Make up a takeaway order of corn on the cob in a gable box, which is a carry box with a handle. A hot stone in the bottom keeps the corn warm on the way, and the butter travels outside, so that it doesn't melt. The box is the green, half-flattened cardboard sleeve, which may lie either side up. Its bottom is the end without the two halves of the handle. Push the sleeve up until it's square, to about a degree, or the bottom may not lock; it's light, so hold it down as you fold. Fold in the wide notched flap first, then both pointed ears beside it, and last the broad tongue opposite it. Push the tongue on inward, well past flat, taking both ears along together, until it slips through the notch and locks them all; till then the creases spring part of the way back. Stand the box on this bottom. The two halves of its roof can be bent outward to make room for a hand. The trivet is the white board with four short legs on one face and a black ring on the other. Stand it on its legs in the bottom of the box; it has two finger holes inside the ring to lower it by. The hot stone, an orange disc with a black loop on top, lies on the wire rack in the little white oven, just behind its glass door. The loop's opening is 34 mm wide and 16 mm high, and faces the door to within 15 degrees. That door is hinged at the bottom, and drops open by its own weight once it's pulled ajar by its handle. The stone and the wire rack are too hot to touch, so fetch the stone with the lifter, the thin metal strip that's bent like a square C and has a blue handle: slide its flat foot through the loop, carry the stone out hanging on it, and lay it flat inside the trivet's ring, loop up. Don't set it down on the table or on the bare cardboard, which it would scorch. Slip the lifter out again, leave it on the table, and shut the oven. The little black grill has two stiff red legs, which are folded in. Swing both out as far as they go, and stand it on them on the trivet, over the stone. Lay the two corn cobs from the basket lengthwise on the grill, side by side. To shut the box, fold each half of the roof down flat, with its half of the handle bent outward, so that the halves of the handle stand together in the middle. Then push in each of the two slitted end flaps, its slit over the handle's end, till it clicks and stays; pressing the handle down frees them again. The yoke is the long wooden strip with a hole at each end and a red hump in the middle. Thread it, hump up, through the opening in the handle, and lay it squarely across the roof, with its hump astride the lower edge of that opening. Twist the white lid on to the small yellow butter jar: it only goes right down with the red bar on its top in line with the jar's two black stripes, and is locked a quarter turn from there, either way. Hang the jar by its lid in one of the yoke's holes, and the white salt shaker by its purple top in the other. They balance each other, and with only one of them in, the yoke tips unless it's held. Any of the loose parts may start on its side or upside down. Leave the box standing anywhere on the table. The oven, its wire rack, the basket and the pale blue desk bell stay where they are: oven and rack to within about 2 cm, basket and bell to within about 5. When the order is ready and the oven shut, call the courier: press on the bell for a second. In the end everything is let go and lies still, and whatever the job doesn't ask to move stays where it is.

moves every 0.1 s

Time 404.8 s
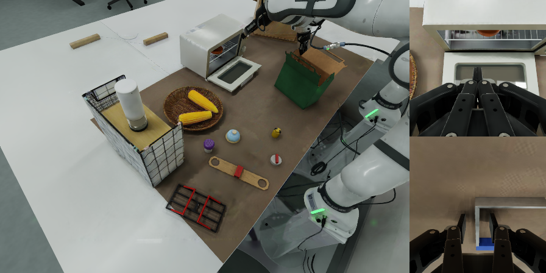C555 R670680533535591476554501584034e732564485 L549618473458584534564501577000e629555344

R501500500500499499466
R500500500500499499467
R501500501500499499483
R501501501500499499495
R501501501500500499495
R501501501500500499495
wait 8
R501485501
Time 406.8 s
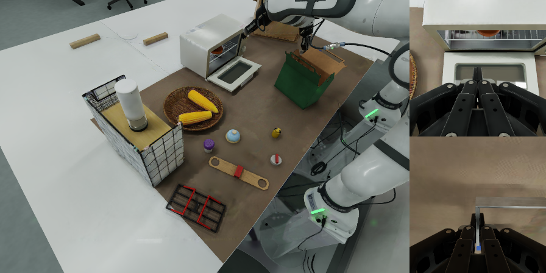C555 R669669534535590476555501584006e733563483 L549618473458584535564501577000e629555344

R484451486495507506495
R479449483493509507495
R476449481492511508495
R474451480491512509495
R481464485494509507495
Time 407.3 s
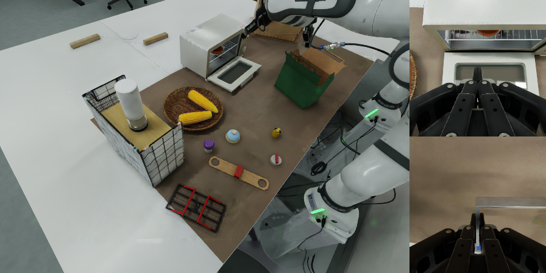C555 R662654528525591466564512576006e736561481 L549618473458584535564501577000e629555344

R480464485493508506495
R478462482492509507495
R474457479491511508495
R480465485493508506495
R480463484492509506495
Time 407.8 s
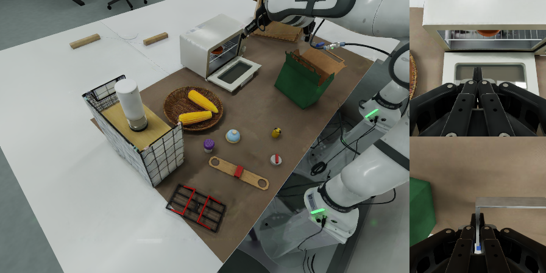C555 R654643523514589456571522567006e737560481 L549618473458584535564501577000e629555344

R478461482491510507495
R475457480490511508495
R473455478489512508495
R472453477489512508495
R473456478489512508495
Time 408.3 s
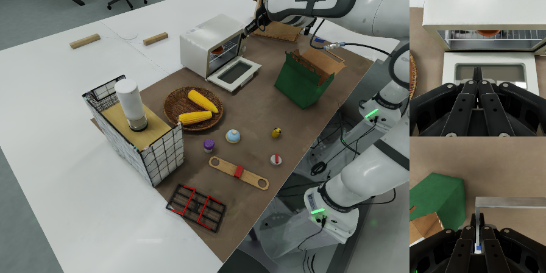C555 R645631517499583445577536552006e738559481 L549618473458584535564501577000e629555344

R470455476487513509495 L518488495500504494540
R466453473485515509495 L536476491500508488540
R467456474485514509495 L547468486500510485540
R469461476486513508495 L550464481499511485528
R472466478488512508495 L547465479499510486515
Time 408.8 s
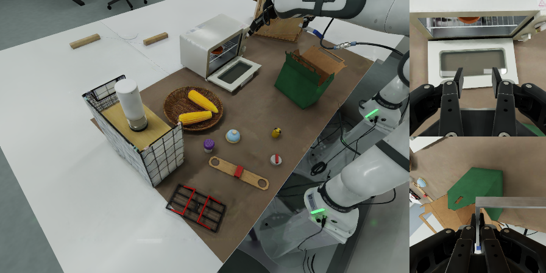C555 R634619509483573433581549533006e739559481 L559612473472588539569491572039e630553340

R471470479488512508495 L545469479498510487500
R472473479488513507495 L543472480498510487500
R473476479488513507495 L542473481498510487500
R474478479488513507495 L542473482498510487500
R475478478488512507495 L542472482499509487500
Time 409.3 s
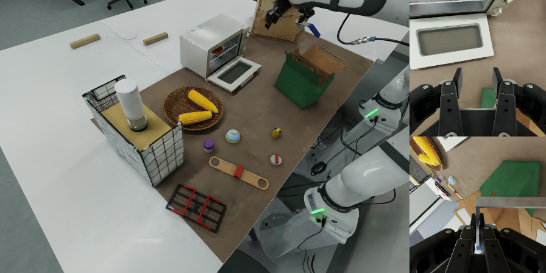C555 R622611501467558426580560511006e739558480 L577600468494591541575477562041e633551334

R476478478488512507495 L541473482499509488500
R476479478488512507495 L541472482499509488500
R476480478487512507495 L541472481498510487500
R477481479487512506495 L541473481498510487500
R476481479487512506495 L541474482498509487500
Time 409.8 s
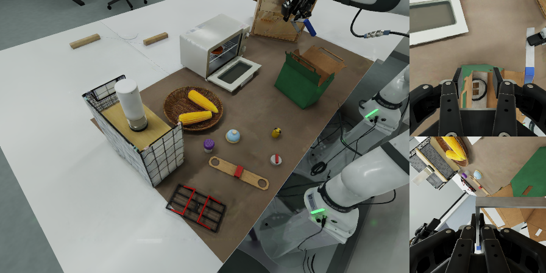C555 R612605494454543422575565491006e740557478 L592589464515590541577464553041e635550331

R476481479487512506495 L541475484499509487500
R477481479487512506495 L540477484499509488500
R477481478487512506495 L532490489499507491500
R478482479487511505495 L523502494498505494500
R480483481489510505495 L517510497498503497500
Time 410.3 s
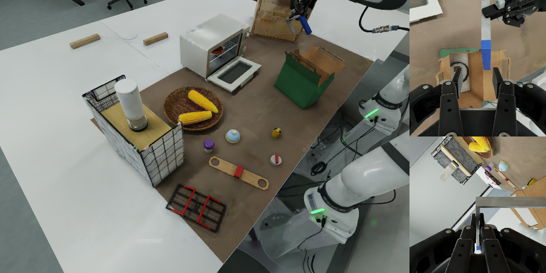C555 R602601487442525422568567471006e740557477 L605583462530587539576454546041e635550330

R484485484491508504495 L513513498498502498500
R491488490495506503495 L509516499
R496490494497505502495 L507516499
R499491497499504501495 L505515500
R500491498500503501495 L504514501
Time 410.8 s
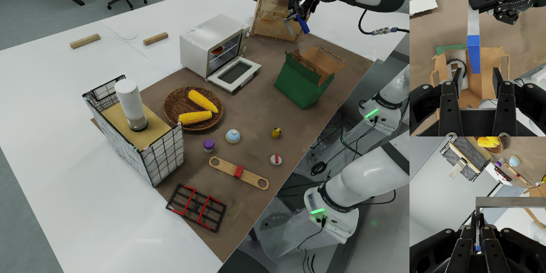C555 R599599485439519423566566464006e739557476 L608587463532587537576453545041e636550330

R501491497500503501495 L504514502
R501492497500503501495 L504514502
R501492497500503501495 L504513502
R500492497500503501495 L503510501
R500492498500503501495 L502507500
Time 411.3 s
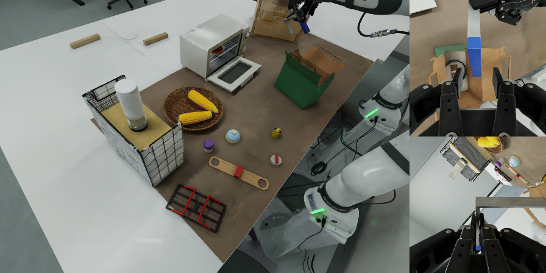C555 R599599485439519423566566464006e740556475 L609590464532587537576453545041e636550330

R500492498500503501495 L502506499
R500492497 L501505499
R500492497 L501505499
R501493497 L501505498
R501494497 L501505498
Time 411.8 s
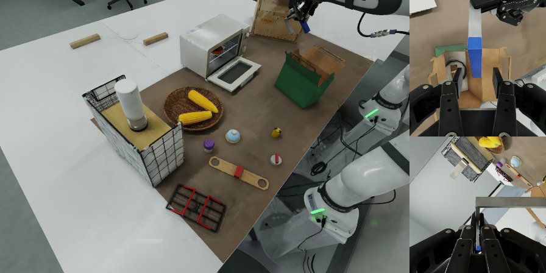C555 R599598485438519424565566463006e740556475 L609590464532587537576453545041e636550330

R500495497 L501505498
R500495498 L501505498
R500495498 L501505498
R500495498 L502504498
R500495498 L502502498
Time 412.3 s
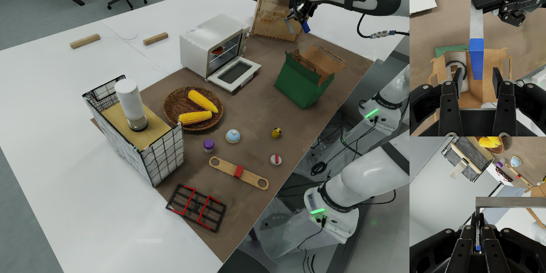C555 R599598485438519424565566463006e740556475 L609591465532587537576453545041e636550330

R500495498 L501500497
R500496498 L500499497
R500498498 L500499497
L500499497
L500499497
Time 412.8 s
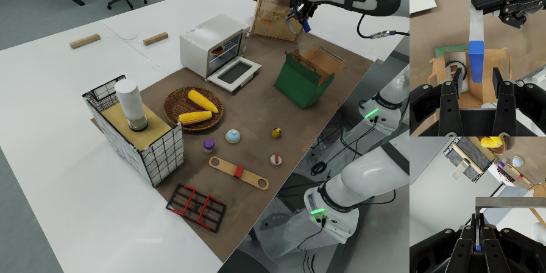C555 R599597484437519425565566462005e741555474 L609592465532587537576453545041e636550330

L500499497
L500499497
L500499497
L500499497
L500499498
